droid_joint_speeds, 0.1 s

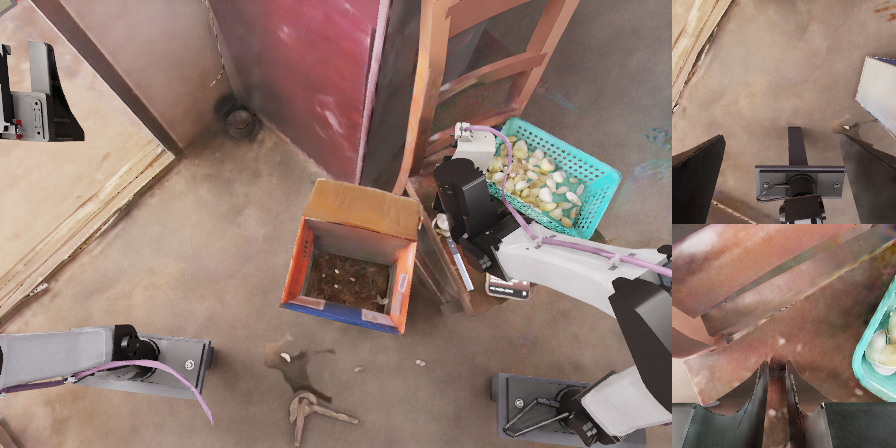R joints 39 108 47 20 29 23, 377 -151 19, 82 3 -57, 4 -100 0, 13. L joints 11 86 110 -87 5 9, 280 407 308, 46 0 -89, 1 -100 1, 87. Camera 67 -1 735, 27 7 -96, 10 -99 -4

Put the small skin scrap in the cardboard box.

[0.00, -0.13, -0.01, -0.11, -0.02, 0.00, 0.94, 0.00, 0.00, 0.00, 0.00, 0.00, 0.00, 0.00]
